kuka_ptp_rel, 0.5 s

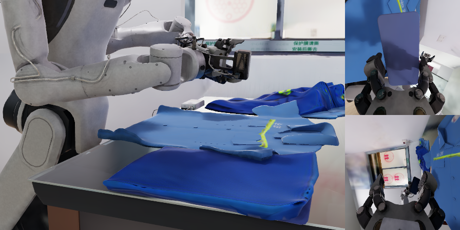R joints -76 -92 76 -96 9 15 38, 483 51 246, 59 81 6, -10 15 -98, 97. L joints 123 -59 -138 -116 -20 28 -66, 295 412 200, 65 -47 -59, 52 -30 80, 89. Camera 668 -966 279, -35 92 -18, 94 35 0

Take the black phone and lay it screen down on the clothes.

R: PTP_REL {A1 -0.19, A2 -6.77, A3 -4.19, A4 -1.93, A5 -9.78, A6 8.06, A7 -16.10}
R: GRIP(98.4)
L: PTP_REL {A1 5.27, A2 8.09, A3 -7.61, A4 9.71, A5 6.71, A6 6.75, A7 -0.56}
L: GRIP(48.4)
